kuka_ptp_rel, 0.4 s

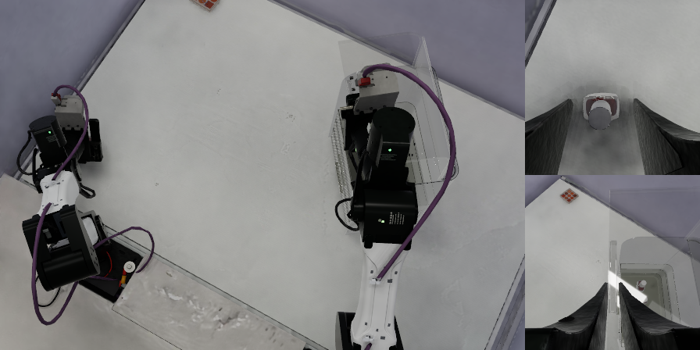R joints 27 101 143 -63 -10 -5, 370 -91 469, 75 56 -36, 61 -79 2, 10. L joints 48 60 15 4 18 14, 203 468 28, 69 33 -64, 44 -90 1, 62. Camera -108 -178 1449, 29 16 -94, 48 -88 0

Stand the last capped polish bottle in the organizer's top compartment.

R: GRIP(4.2)
L: PTP_REL {A1 -0.28, A2 0.01, A3 -0.07, A4 0.21, A5 -0.18, A6 -0.22}
L: GRIP(62.5)
